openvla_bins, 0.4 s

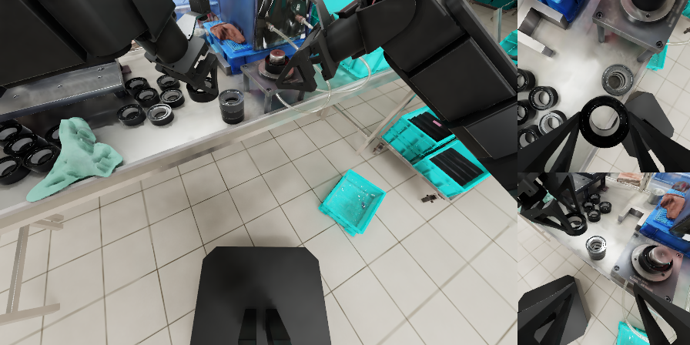R 63 -209 338, -68 5 73, 43 -78 45, 85. L -126 -196 362, 20 15 97, 85 46 -25, 66. Base. Camera 343, 2 -49 -87

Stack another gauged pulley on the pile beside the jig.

128 128 128 128 128 128 218 149 130 133 129 135 142 140 128 128 128
